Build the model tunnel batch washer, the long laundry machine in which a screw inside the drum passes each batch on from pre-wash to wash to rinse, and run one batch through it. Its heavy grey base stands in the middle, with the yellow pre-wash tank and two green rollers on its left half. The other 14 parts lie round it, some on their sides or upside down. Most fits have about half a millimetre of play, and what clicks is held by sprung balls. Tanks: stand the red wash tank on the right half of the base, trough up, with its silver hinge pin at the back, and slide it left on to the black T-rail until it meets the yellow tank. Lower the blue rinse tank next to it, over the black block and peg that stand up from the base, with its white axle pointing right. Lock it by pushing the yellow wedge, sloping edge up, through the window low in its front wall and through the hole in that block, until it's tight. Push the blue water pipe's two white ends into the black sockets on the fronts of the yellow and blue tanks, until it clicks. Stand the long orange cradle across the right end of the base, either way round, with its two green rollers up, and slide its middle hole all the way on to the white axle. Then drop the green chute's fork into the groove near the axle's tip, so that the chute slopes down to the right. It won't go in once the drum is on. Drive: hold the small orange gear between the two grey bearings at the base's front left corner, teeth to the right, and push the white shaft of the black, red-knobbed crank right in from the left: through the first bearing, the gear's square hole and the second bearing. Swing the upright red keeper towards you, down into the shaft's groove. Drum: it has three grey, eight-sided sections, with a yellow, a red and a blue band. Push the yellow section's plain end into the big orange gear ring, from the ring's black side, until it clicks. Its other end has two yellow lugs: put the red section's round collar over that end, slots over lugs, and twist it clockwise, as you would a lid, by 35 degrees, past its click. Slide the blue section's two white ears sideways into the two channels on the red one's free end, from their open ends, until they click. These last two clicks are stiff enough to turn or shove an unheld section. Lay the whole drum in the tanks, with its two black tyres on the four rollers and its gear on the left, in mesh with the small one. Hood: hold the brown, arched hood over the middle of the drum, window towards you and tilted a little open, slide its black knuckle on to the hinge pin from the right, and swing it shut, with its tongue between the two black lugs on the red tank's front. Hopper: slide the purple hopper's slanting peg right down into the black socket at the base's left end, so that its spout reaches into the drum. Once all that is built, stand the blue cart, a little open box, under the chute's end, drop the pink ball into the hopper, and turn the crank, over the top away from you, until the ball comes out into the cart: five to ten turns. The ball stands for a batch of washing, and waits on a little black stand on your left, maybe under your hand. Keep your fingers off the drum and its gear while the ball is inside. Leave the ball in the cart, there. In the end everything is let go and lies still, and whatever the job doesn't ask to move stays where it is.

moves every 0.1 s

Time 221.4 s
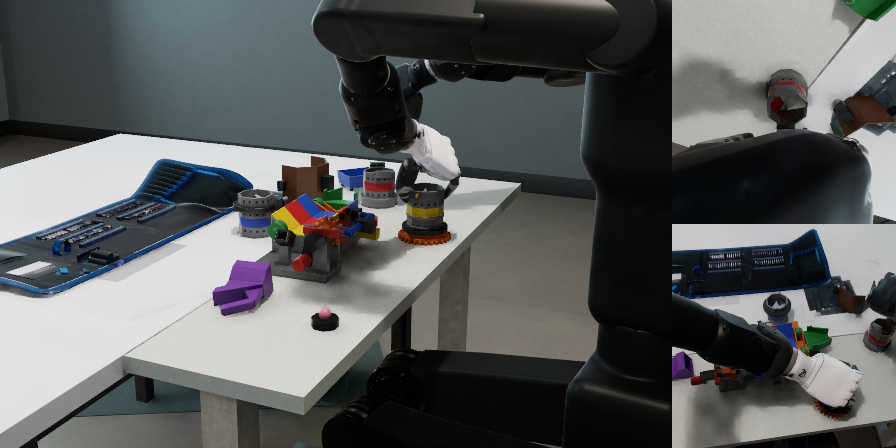C517 R522581641495594535401499489066e605547643 L537597596483585550595501531057e507519525

hold
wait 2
L500503500
L500507501501499501490
L499505501
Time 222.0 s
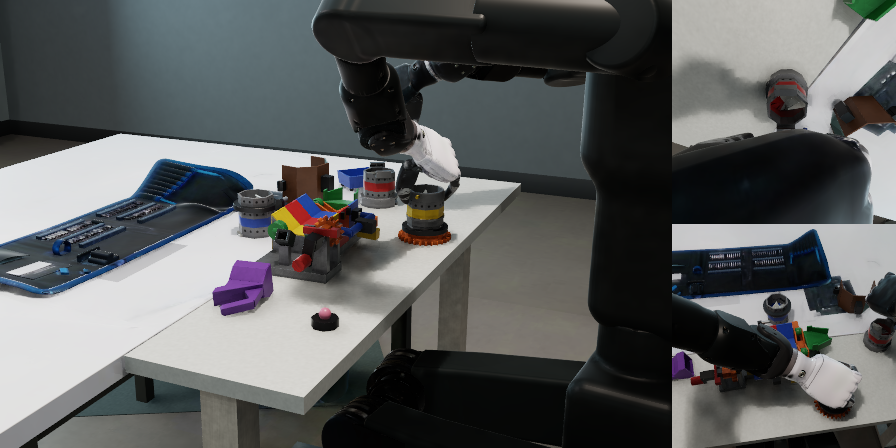C517 R522581641495594535401499489066e605547643 L538598596483585550595501530057e507519525

L501506501
L500507501
L501507501
L500507501
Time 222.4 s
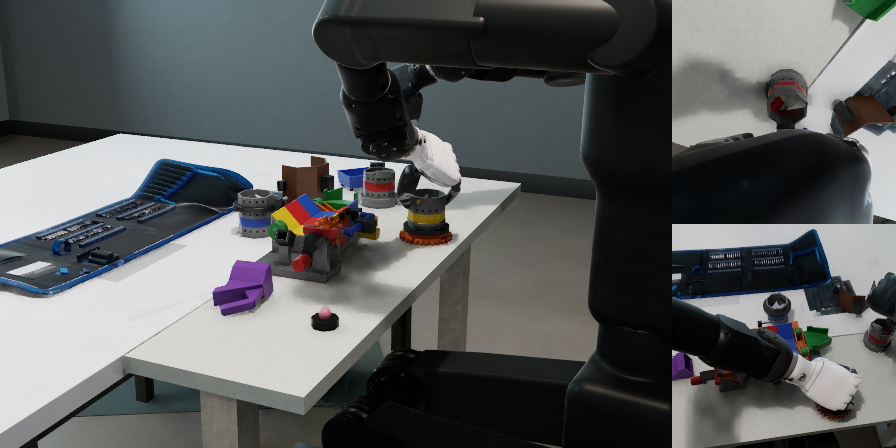C517 R522581641495594535401499489066e605547643 L538600596483585551595501530057e507521526

L499509501
L499508500
L499504500
L500502500
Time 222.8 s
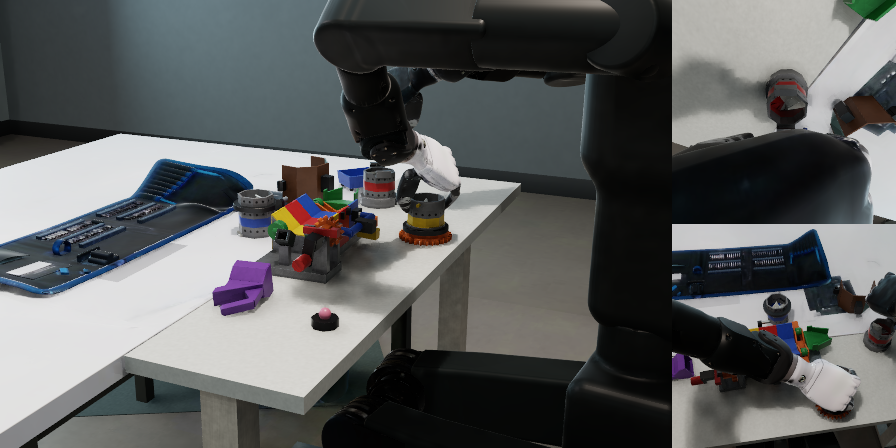C517 R522581641495594535401499489066e605547643 L538601596483585551595501530057e507522526

L500502500
L500502500
L499502500
L500502500
L500502500
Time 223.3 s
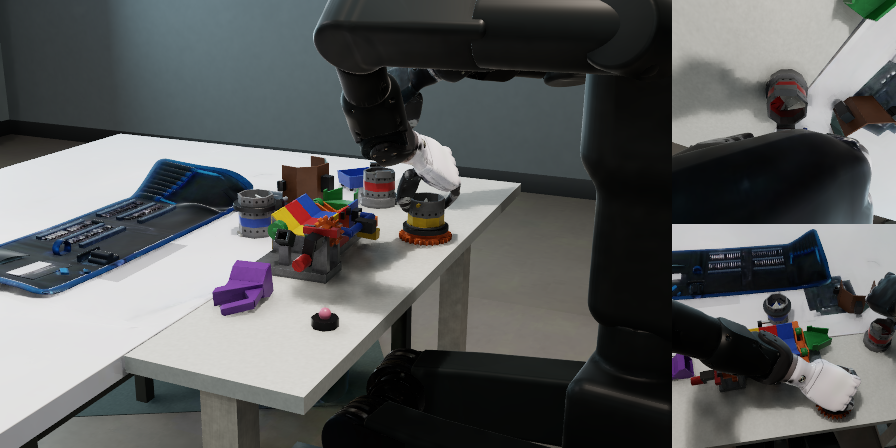C517 R522581641495594535401499489066e605547643 L538601597483584551595501531057e507523526

L500502500
L500502500
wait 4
L500501499500501500530
L500501499500501500530
L500501499500500499521
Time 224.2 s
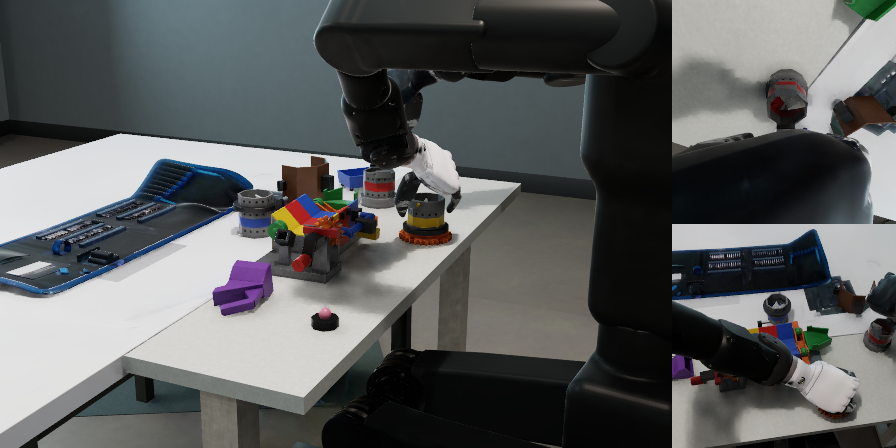C517 R522581641495594535401499489066e605547643 L538603596483585550595502530076e507523526

L500497501501500499506
L499496502
L499497501
L500497501
L500498501
hold
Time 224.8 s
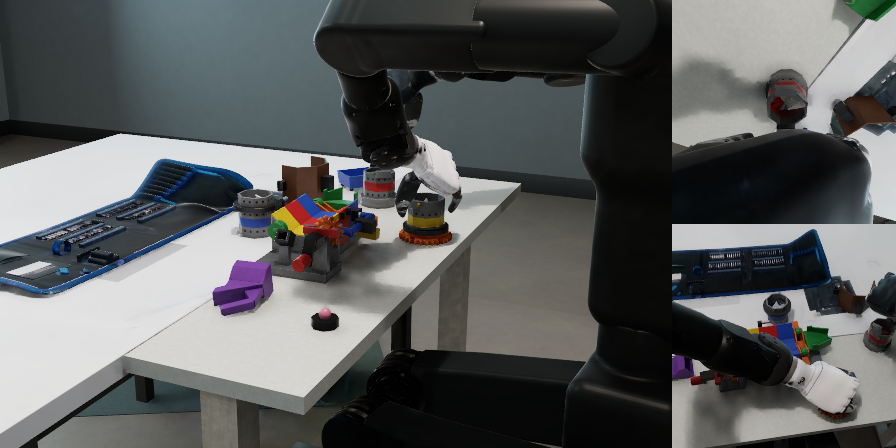C517 R522581641495594535401499489066e605547643 L538603596483585551595501530078e507523526

hold
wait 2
R499513500500499500506 L503486494
R498526501500498501506 L505473487
R501529500 L502472489
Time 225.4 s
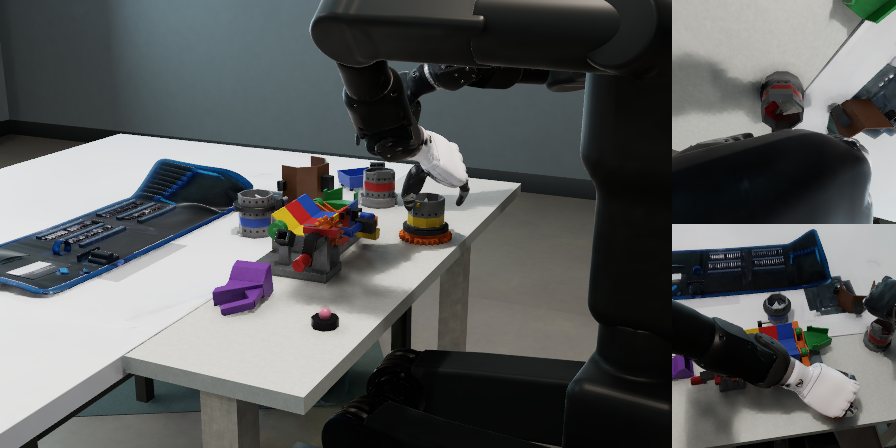C517 R521585641493594535401497487067e605550642 L541598593485585550596500529078e506519523

R503526502 L498471488502500501500
R500521505e503518492 L499469483502501500500
R499521507500501498500e502519491 L498466479502502500500
R501519503 L496474486502502501500e492484477
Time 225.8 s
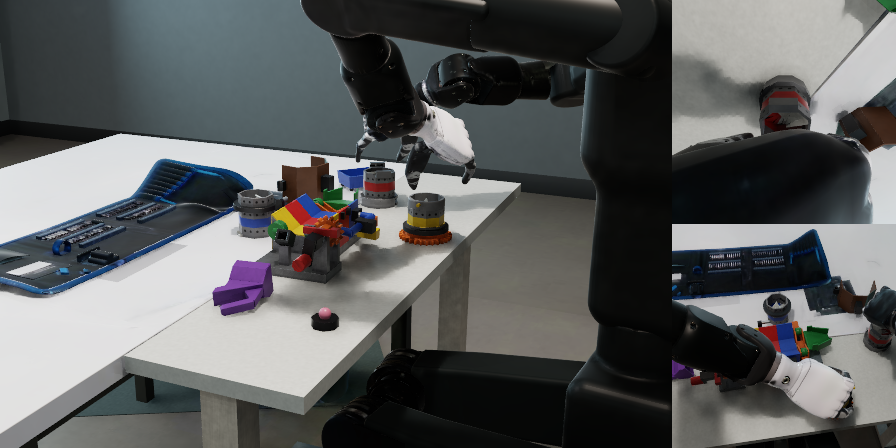C517 R521593643494594535401499488067e607555640 L541587586487584552596498526078e503510516

R501511500 L495476483503502501500e492487473
R500503500 L493476476503502501500
L491475471503503501500
L492480480503502501500
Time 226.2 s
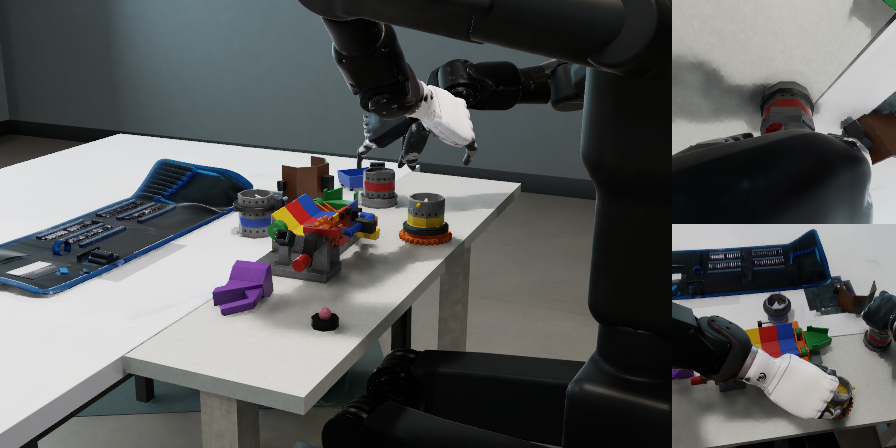C517 R521595643495594534401499488067e607557639 L540579579489582556597498522078e501505507

L491481478503502502500
Re501506497 L490480473504502503500
Re501507496 L489478472504502503500
R500502499 L490482478503501503500
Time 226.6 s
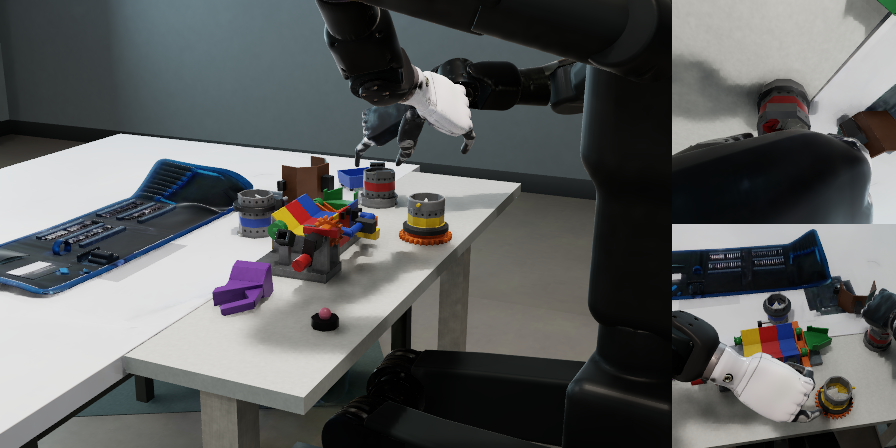C517 R520594643494594534401498488067e607558638 L537571569489579561598500518078e500499495

R501502500 L491485482503500503500
L493487484503500503500e500494475
L494489487503500502500
L495491489503500502500
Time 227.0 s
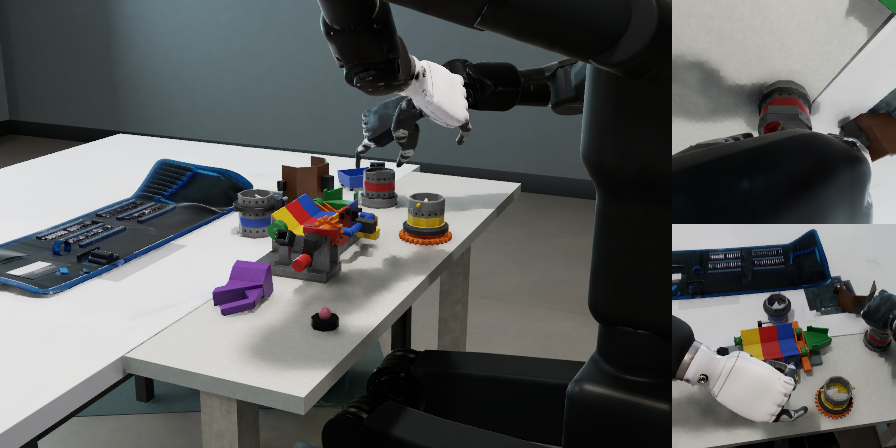C517 R521595643495594534401499488068e607558638 L535566563487576564598502517078e500496486

L496494491
L497494492
L497495493501501501500
L497495493501501502500
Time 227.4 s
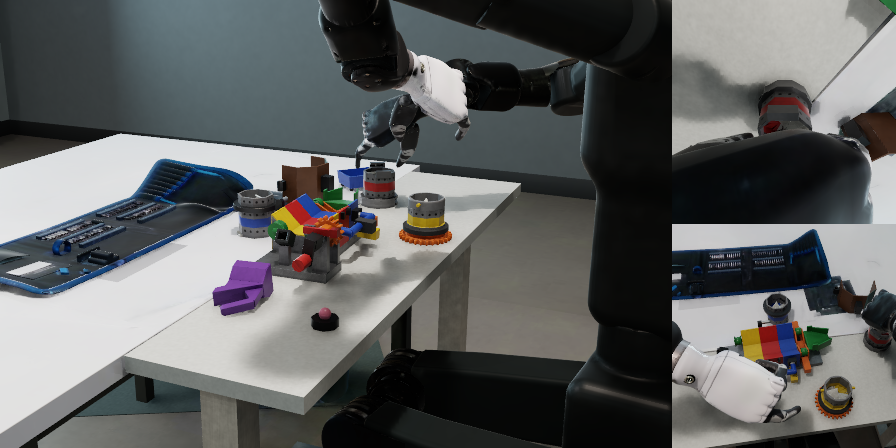C517 R521595643495594534401499488068e607558638 L534564561487574566599503517078e500495482

L497496493
L498497494501500501500
L499499496
L499500497
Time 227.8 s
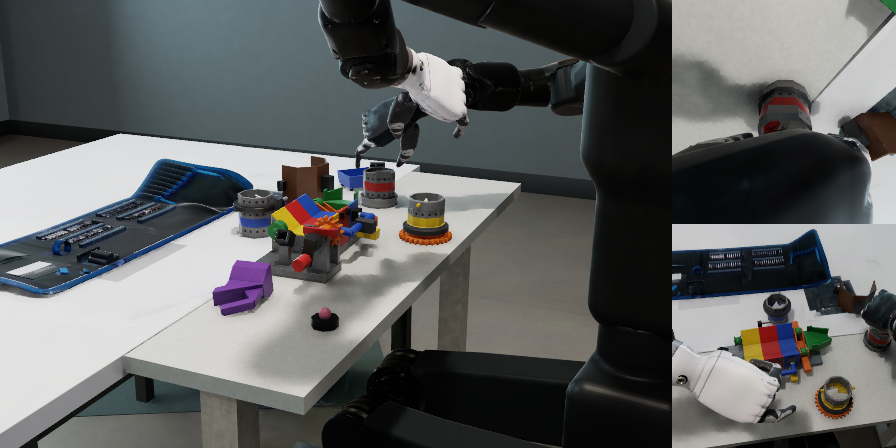C517 R521595643495594534401499488068e607558638 L533563559486573567599504517078e501494480

L500500498
hold
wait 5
R501506502
R501510504
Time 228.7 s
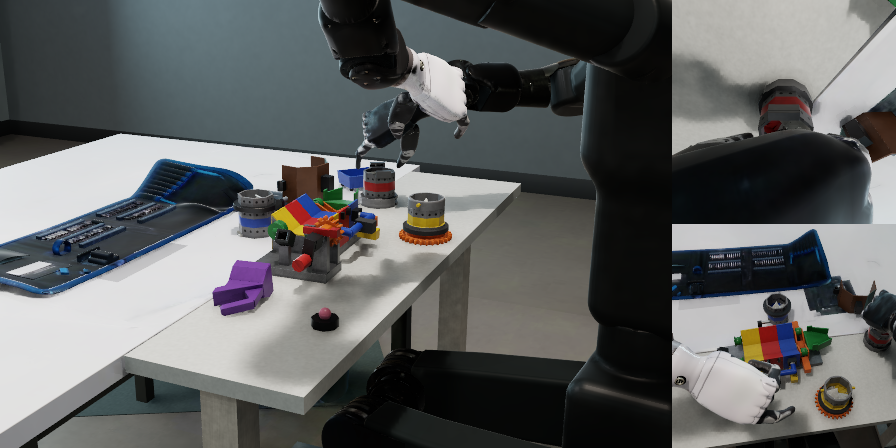C517 R521596643495594535401499488068e607559638 L533563559486573567599504516078e501494480

R501512503
R500510502
R500507501
R500506501
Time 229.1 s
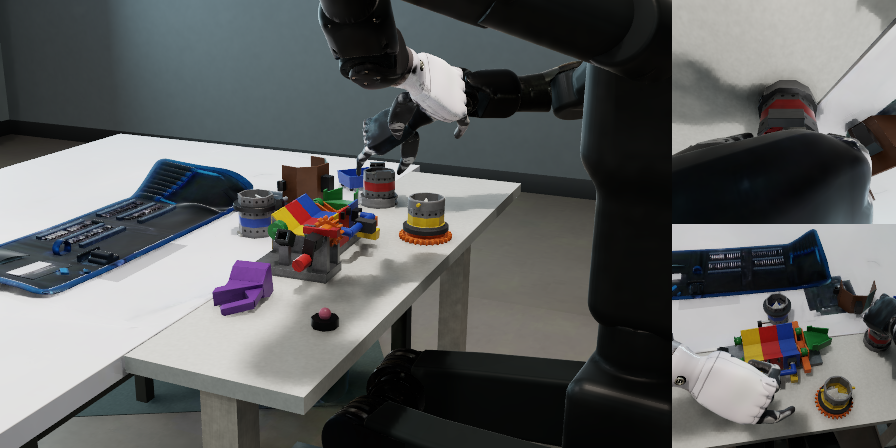C517 R521599645495594534401499489068e608560637 L533563559486573567599504516078e501494480

R499506501
R499508501
R499507501
R500504500
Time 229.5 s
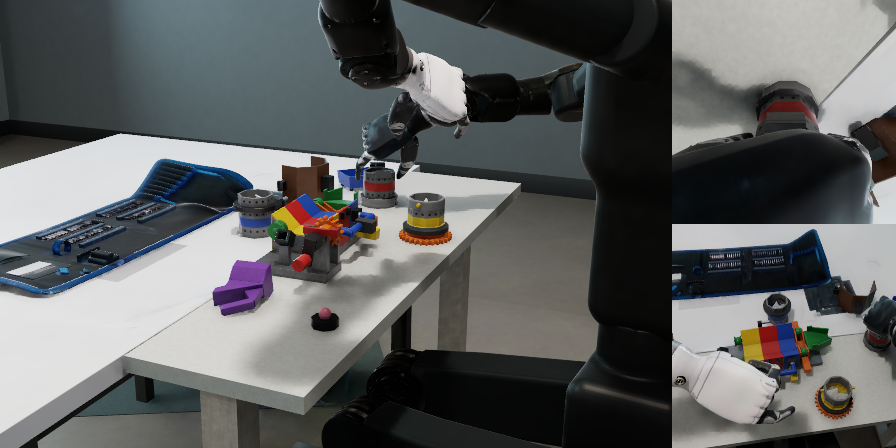C517 R521601646495594534401499489068e608561637 L533563559486573567599504516078e501494480

hold
R500500499500500500460
R500500499500500500460
R499500499500500501460
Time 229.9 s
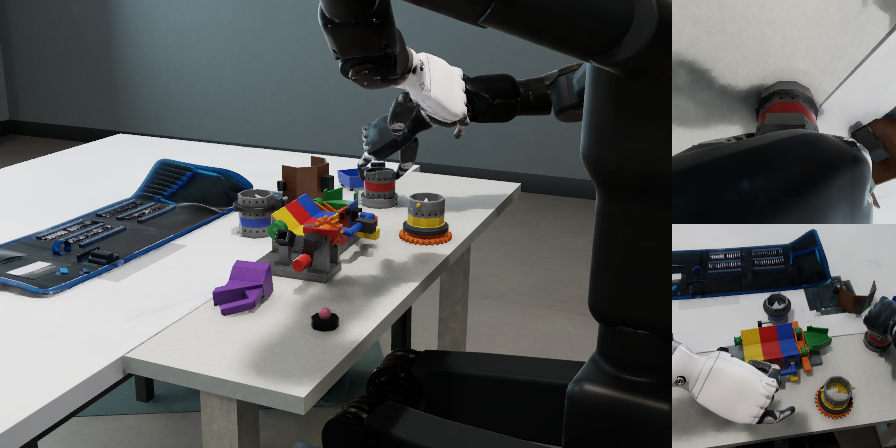C517 R521601645495594535401499489055e608561637 L533563559486573567599504516078e501494480

R499500499500500501460
R500500499500500500460
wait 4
R500481500
R500462501
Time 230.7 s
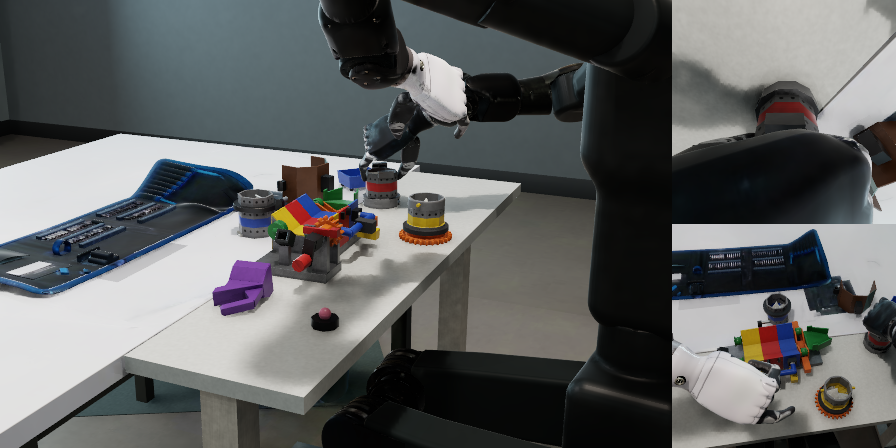C517 R522600644497594533401501489055e609560638 L533563559486573567599504516078e501494480

R501449494506488505490
R501442488513476509490
R510456480514468507490
R516468477514465505490
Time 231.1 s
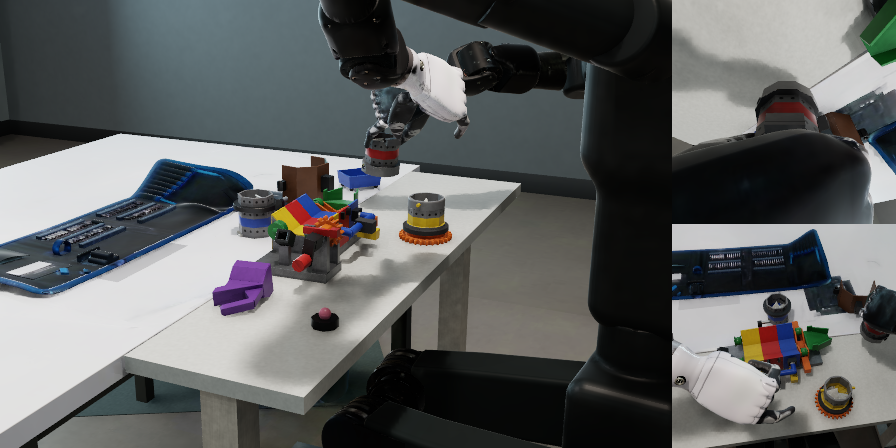C517 R523582635475588540412496453055e615551644 L533563559486573567599504516078e501494480

R518475474512464503490
R519478472511464501490
R518480470508464500490
R517480467505463499490e508455514
